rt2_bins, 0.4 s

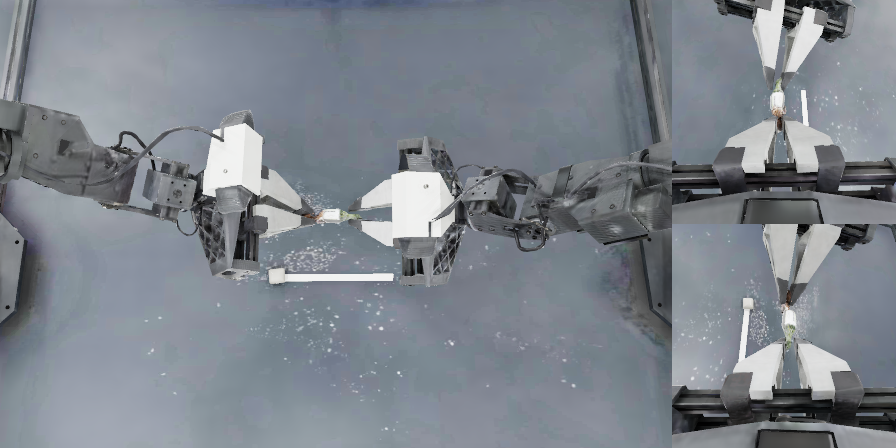R 55 -39 94, 15 80 -58, 96 1 27, 9. L 51 40 100, -1 -80 -59, -100 0 2, 4. Camera -169 -9 788, 29 1 -96, 0 -100 -1

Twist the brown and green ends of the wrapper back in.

0 128 128 129 128 128 128 220 128 128 128 128 128 128 255
